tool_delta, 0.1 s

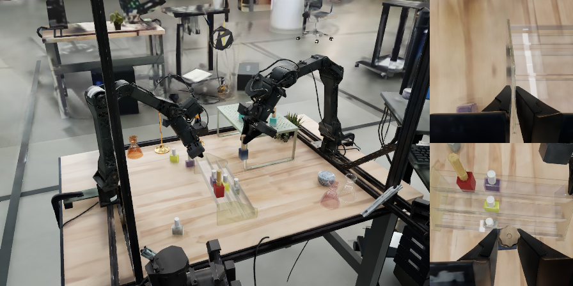R 101 581 1090, -52 83 -22, -38 1 93, 17. L -56 705 1193, 48 87 14, 29 -1 -96, 4. Camera 789, 0 48 88, 100 0 0

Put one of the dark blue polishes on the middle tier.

R519454545494501511483 L500500500500500500496
